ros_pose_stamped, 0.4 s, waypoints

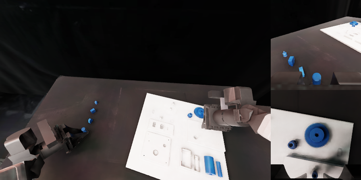R 400 -276 42, 42 -3 -91, -6 -100 0, 35. L 360 275 24, 69 -68 -23, -71 -71 -1, 12. Camera 192 55 550, 63 0 -78, 4 -100 2
right_pose: {position: {x: 0.3995, y: -0.2763, z: 0.0421}, orientation: {x: 0.976, y: -0.031, z: 0.215, w: 0.009}}
right_gripper: {position: 0.0349}
left_pose: {position: {x: 0.3599, y: 0.2751, z: 0.0238}, orientation: {x: 0.724, y: -0.303, z: 0.575, w: 0.232}}
left_gripper: {position: 0.0122}

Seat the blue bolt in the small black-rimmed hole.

right_pose: {position: {x: 0.4005, y: -0.2762, z: 0.0370}, orientation: {x: 0.975, y: -0.030, z: 0.218, w: 0.009}}
right_gripper: {position: 0.0344}
left_pose: {position: {x: 0.3589, y: 0.2748, z: 0.0122}, orientation: {x: 0.729, y: -0.297, z: 0.570, w: 0.237}}
left_gripper: {position: 0.0000}
